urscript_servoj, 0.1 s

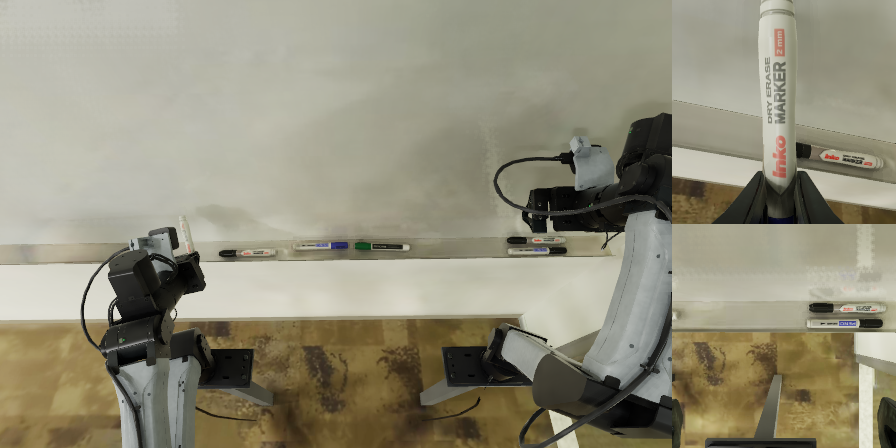R joints -22 64 90 -92 -10 -20, 194 -354 294, 44 2 -90, 1 -100 -2, 98. L joints 14 16 26 -46 13 -6, 193 319 145, 82 -2 -58, 12 -97 21, 16. Camera -131 7 844, 49 2 -87, -1 -100 -2
servoj([-0.3789, 1.1230, 1.5783, -1.6071, -0.1778, -0.3439]) # right
rq_move(0) # right
servoj([0.2472, 0.2771, 0.4460, -0.8061, 0.2246, -0.1021]) # left
rq_move(214) # left

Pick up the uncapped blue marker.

servoj([0.1081, 0.2476, 0.4906, -0.7773, 0.2693, 0.0441]) # left
rq_move(255) # left
